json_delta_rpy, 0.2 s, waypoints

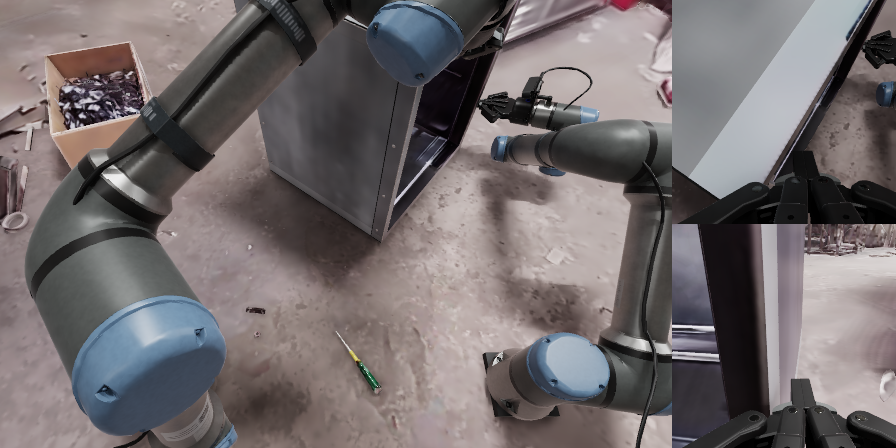R 771 -378 168, 50 84 -22, 86 -51 0, 0. L 395 -128 572, 55 -6 -83, -11 -99 0, 1. Camera -143 47 938, 53 -1 -85, 0 -100 1

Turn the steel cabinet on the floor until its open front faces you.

{"right": {"position": {"x": -6.2, "y": -0.2, "z": 3.2}, "rotation": {"roll": 0.0, "pitch": -0.3, "yaw": 0.0}}, "left": {"position": {"x": -2.7, "y": 8.3, "z": 3.6}, "rotation": {"roll": 0.1, "pitch": 0.0, "yaw": 0.0}}}
